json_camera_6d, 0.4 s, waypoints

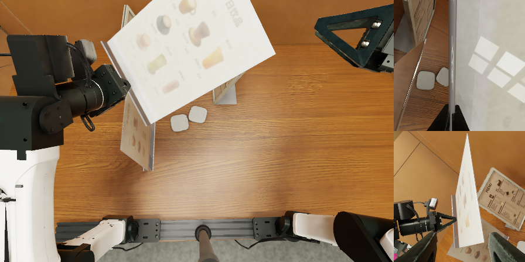R 181 -144 302, -82 -45 37, 50 -23 83, 44. L -162 -104 486, 32 -36 88, 80 -39 -45, 4. Camera 793, 0 -34 -94
{"right": {"position": [0.181, -0.144, 0.302], "rotation": [0.285, -0.864, -0.415, 0.502, -0.234, 0.832], "gripper": 0.044}, "left": {"position": [-0.162, -0.104, 0.486], "rotation": [-0.500, -0.850, -0.165, 0.804, -0.385, -0.453], "gripper": 0.004}}

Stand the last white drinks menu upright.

{"right": {"position": [0.181, -0.144, 0.302], "rotation": [0.285, -0.864, -0.415, 0.502, -0.234, 0.832], "gripper": 0.045}, "left": {"position": [-0.107, -0.111, 0.467], "rotation": [-0.297, -0.930, -0.215, 0.831, -0.141, -0.538], "gripper": 0.000}}
